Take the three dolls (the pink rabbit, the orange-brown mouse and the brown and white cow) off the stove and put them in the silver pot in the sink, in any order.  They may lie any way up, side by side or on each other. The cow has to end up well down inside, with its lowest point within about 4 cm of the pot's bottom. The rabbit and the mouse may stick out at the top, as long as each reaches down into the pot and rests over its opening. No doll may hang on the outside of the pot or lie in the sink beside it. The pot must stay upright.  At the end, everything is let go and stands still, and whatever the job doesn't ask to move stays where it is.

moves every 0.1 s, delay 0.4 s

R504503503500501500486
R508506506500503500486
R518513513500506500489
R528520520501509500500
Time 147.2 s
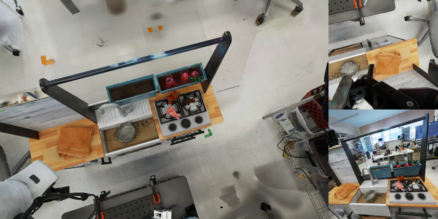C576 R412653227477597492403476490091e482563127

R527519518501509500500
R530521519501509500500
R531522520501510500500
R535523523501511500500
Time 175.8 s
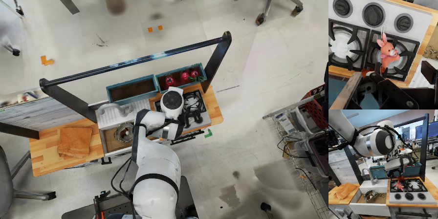C576 R509746311502600509415507447072e492616208

R500507513
R500507513
R501506513
R501502512
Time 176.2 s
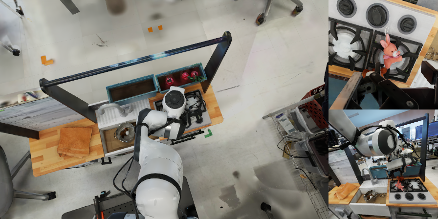C576 R511746311502600509416507446072e493617208

R501498511
R501495507
R500495504
R500496500
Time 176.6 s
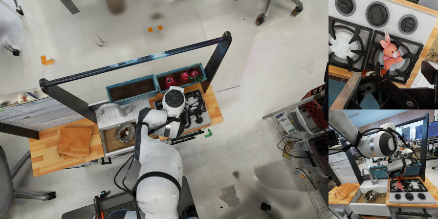C576 R510749312502600508417506444072e493619209

R499498498
R499500497
R499500497
R499500497
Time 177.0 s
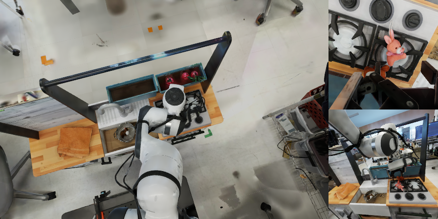C576 R511748315502600510418507444072e493621209

R499500497
R499500497
R500500497
R500500497
R500499498
R500499498
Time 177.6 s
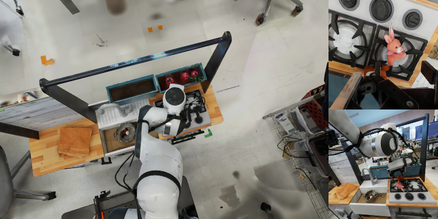C576 R511748315502600510417507444072e493621209

R500498499
R500498499
R500497500
R500497500
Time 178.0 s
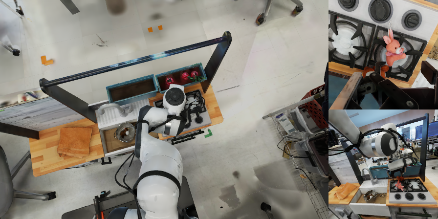C576 R510749315502600509417507444072e493621209

R501503500
R501509500
R502524500501498500495
R502535502
R502534505
R503536508
R504533512
R504530515
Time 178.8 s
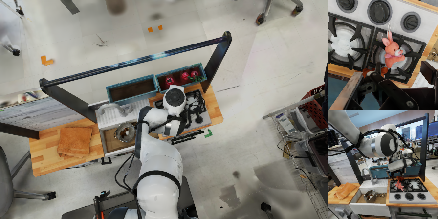C576 R510750313502600508418506443069e493622209

R504523516
R504521516
R504520515
R504519515
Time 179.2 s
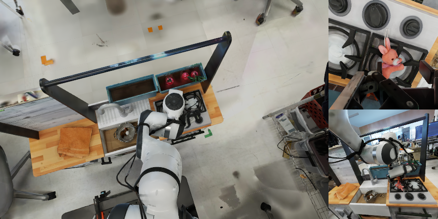C576 R510758311502600508418506442067e494626210

R504519514
R504519514
R503519514
R503519514
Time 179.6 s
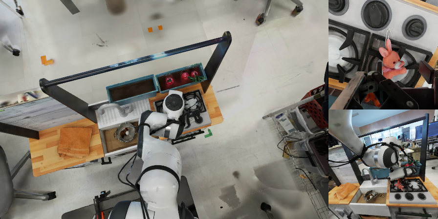C576 R510763312502600508419506442067e494630211

R503516514
R503513513502500500460
R503511512502500500460
R503509512502500500460
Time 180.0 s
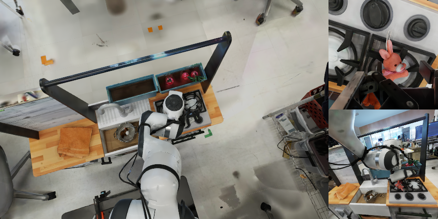C576 R511766312502600508419506442067e494633212

R503509511502500500460
R503509510502500500460
R502508509502500500465
R500506506501500500475
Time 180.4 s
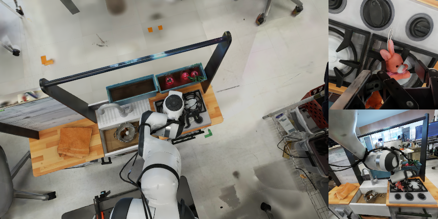C576 R511767313502600508419506442049e494635212

R497505504501500500479
R496503503500500500479
R496503502500500500479
R496503502
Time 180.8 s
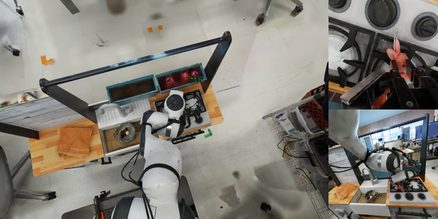C576 R512768315503600509419507442021e494637212

R496503502
R496503502
R496503502
R497503502
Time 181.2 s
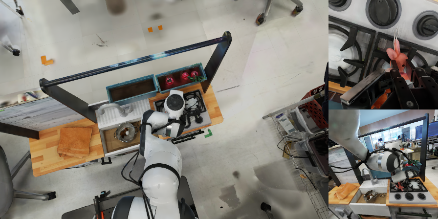C576 R512769315502600509419508442021e494638212

R497503502
R497503502
R497503502
R497503502
R497503502
R497503502
R497503502
R497503502
R497503502
R497503502
R497503502
R497503502
R497497501
R497492501
R496478499
R496464498
R488447494
R482432487500501500490
R469444479500503499490
R459461471499504498490
R453480466499506498490
R466490470500505497490
R470495471500506497490
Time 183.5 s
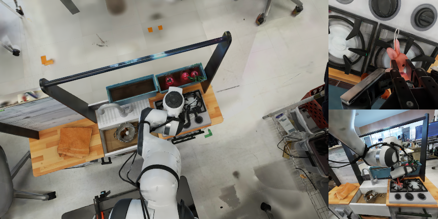C576 R510760318502599512419509442021e493632212

R472496473501507496490
R468496474501507496490
R475492479502506497490
R472492479502506497490
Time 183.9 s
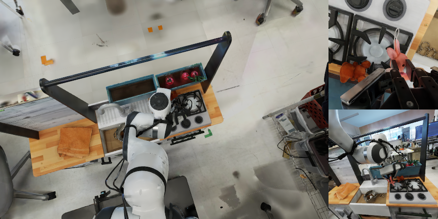C576 R496756313503599511418508443021e486623210

R471492479502506497490
R467494477502507496490
R474491480501506497490
R472492480502506497490
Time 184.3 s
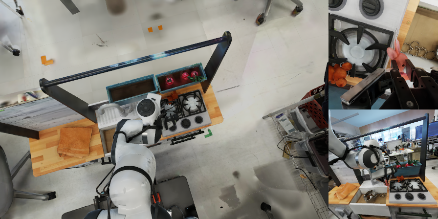C576 R487760308505599511417510446020e480622210

R471493480502506497490
R467495479502507497490
R475493482502506497490
R473495482502506497490
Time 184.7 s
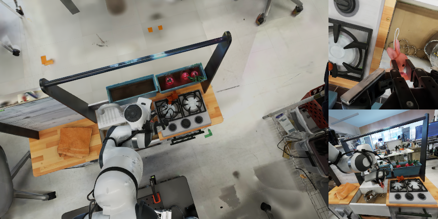C576 R475763304507599512415512449020e472622209

R472497483503506497490
R470499483503506497490
R475498485503506497490
R478499487503506498490
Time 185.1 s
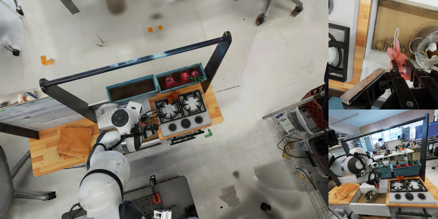C576 R466765300509599512414514451020e465622208

R483498489503505498490
R486497491502505498490
R489496492502505498490
R491495493502505499490
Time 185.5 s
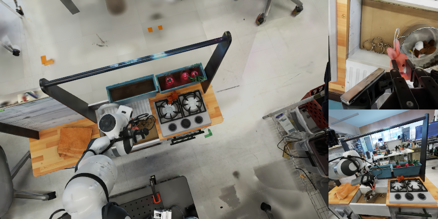C576 R455767296512599512413516454020e457622206

R493494494502505499490
R496493496502504499490
R497493496502504499490
R496493496502504499490
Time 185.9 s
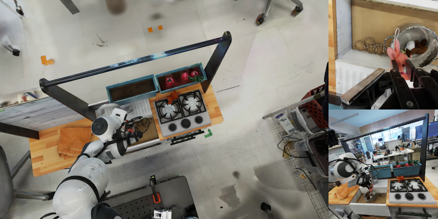C576 R449769294513598512412517455020e453623205

R495494496502504499490
R495494496502504499490
R497494497502504500490
R499493498502504500490
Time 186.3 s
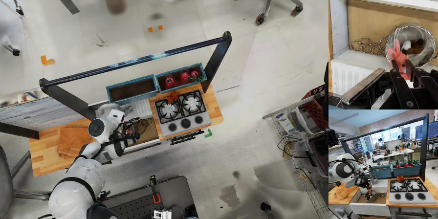C576 R447770293514598513412518456020e451624204

R501492499502504500490
R502492499502504500490
R502491499502504500490
R502492499502504500490
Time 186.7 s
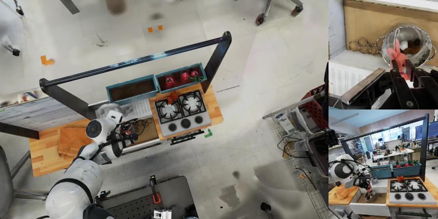C576 R445770292515598513412519457020e449624204

R501492498502503500490
R501493497
R500494496
R500494496
R500495497
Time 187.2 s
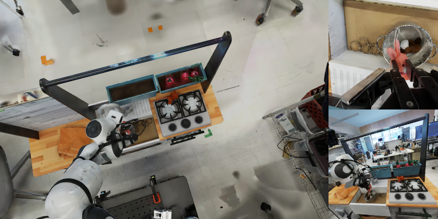C576 R445770292515598514411519459020e449624203

R501496498
R501498499
hold
hold
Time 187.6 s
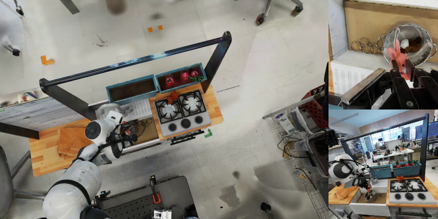C576 R445769292515598514410520461020e448623203

hold
hold
hold
hold
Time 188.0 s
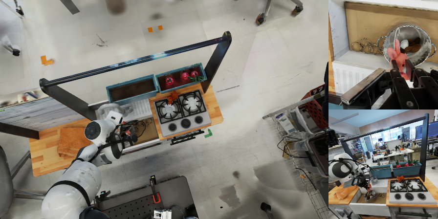C576 R445768291515598514410520461020e448622203

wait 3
R499503501499501500490
R499504500499503501490
R500507500499508502490
R500510499498513504490
R500515498497519505490
R499518498496523507490
R498520500496525507490
R497521501496526508490
R496521502496525507490
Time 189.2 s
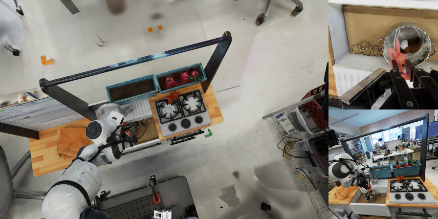C576 R446769291514598513407518467020e449622203

R496521502496524507490
R496523502496525507490
R495525502496526508490
R496529502496523507490
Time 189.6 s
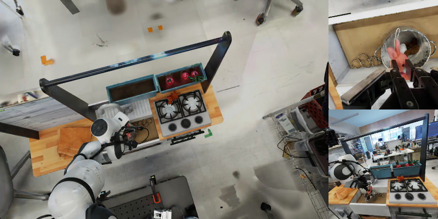C576 R446772289511599508402512486020e450624204

R496531503497519506490
R496528504497514504490
R495526504498509503490
R495523505498506502490
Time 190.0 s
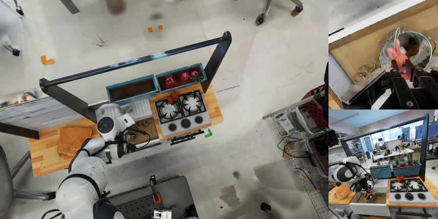C576 R446777288504600503401504512020e452628206

R495520505499504502490
R495518505499503501490
R496515504499503501490
R496515504499503501490
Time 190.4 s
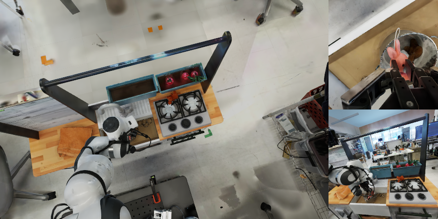C576 R447783288501600501403501524020e454633208

R496515504499503501490
R496516504499502501490
R497514504
R497511503499502501490
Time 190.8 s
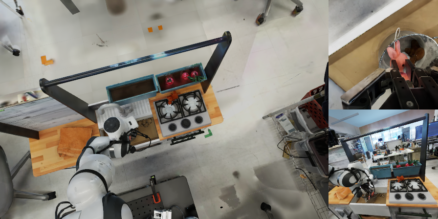C576 R446787288501600501403501525020e454637208

R497509503499503502490
R497507503499503502490
R497506503499503501490
R497506503
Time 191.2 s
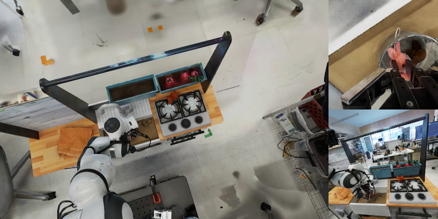C576 R446790288501600501403501525020e454640208

R497506502
R498505501
R499503501
hold
